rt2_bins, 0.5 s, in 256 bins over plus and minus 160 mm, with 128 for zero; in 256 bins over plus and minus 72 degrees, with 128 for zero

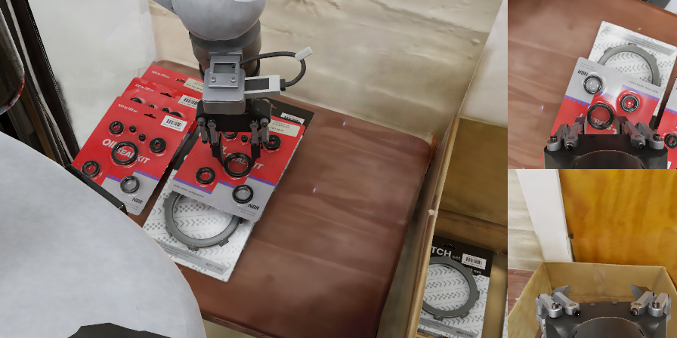R 417 -441 323, 76 32 -57, 39 -92 0, 90. L 375 90 67, 5 0 -100, -59 81 -3, 40. Camera -19 -247 731, 48 37 -80, 62 -79 0

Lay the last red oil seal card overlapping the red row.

0 128 128 128 128 128 128 0 96 167 128 129 127 129 255
